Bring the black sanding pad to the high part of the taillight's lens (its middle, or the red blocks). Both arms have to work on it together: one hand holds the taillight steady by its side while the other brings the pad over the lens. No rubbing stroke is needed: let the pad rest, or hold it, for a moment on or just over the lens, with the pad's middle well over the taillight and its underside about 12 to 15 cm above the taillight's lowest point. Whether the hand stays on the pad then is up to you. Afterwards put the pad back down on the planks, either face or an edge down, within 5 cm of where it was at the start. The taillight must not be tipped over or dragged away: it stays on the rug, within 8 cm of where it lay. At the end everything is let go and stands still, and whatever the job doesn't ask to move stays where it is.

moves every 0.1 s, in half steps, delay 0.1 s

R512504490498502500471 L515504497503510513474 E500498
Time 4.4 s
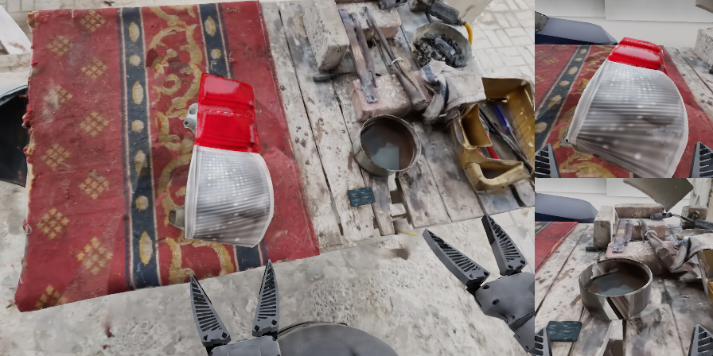C568 R606645286479543588597499523119e631626131 L498644264483542589598499519119e518625107 E500530

R527506481496504499471 L530506492509518525474
R539510474494506501487 L532512487510522531490
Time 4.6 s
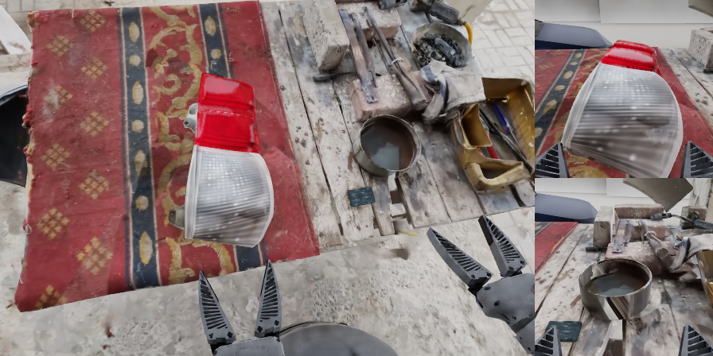C568 R608644284480543588597499522087e631626130 L502643264485538591599506513090e516626104 E500530

R543512473494508501500 L530516484510522531500
R541512472494508499500 L532514485510522531500
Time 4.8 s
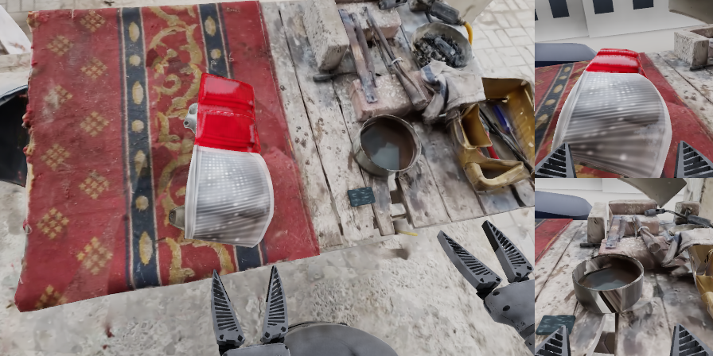C568 R612645282483545588598499520089e632627129 L506644263489533594598517506093e513627099 E500530

R538514469494508499500 L532514485510522531500
R541512470494508501500 L532514487510522531500
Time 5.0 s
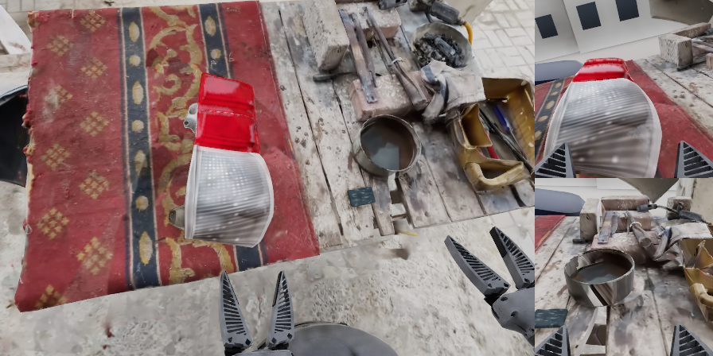C568 R615645279485546587598500518089e632628127 L510645261493529596596527499093e510627095 E500530

R543512471494508501500 L534516487509524533500
R543512471494506499500 L536516485509524533500
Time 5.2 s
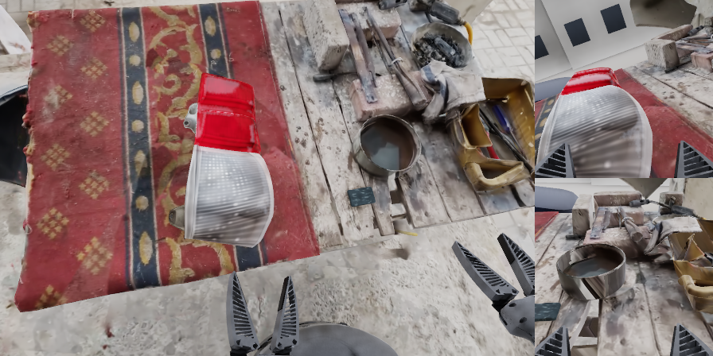C568 R619646277487548587599500515089e632628126 L514646260498525597592537492093e506626093 E500530

R541514470492506498500 L534514485511522531500
R543512471492508500500 L534516485510522531500
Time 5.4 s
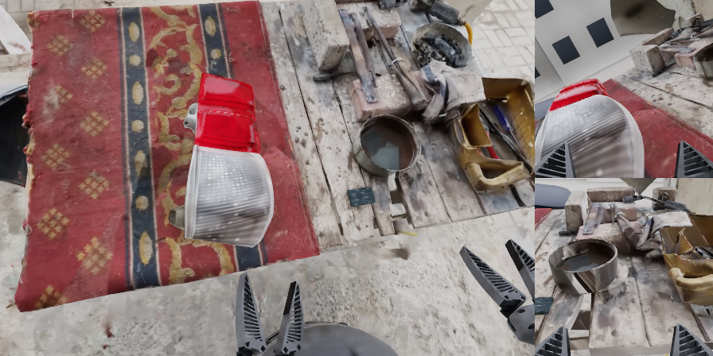C568 R623647274488550586599500513089e633629125 L518647259503521598587548487093e503625091 E500530

R543510471494508501500 L534516487510524531500
R542512468494508499500 L536512487510524531500
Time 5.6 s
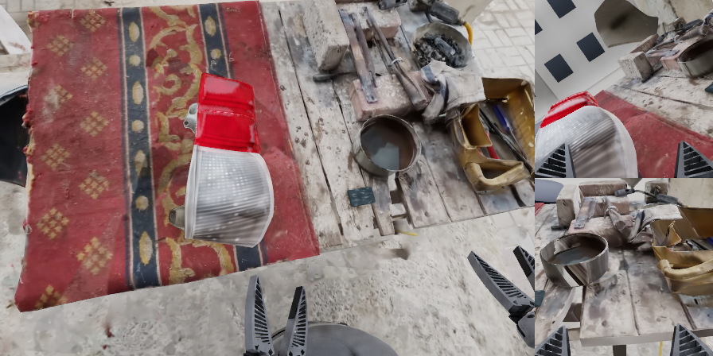C568 R627647271491552585599501511089e633629124 L521648258509518598580557482093e500623089 E500530

R542514468494508499500 L536512487510524531500
R543512471494508499500 L535508489511522531500
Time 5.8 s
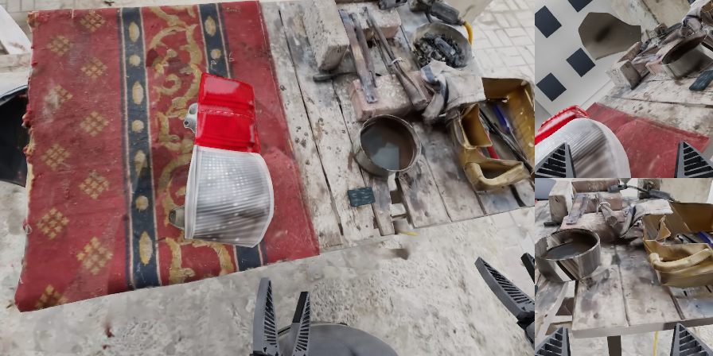C568 R631648268493553584600501508089e633630123 L526649256516516597572566477093e498622089 E500530

R543512471494508499500 L533508491511522531500
R544510469494508499500 L535506491511524531500
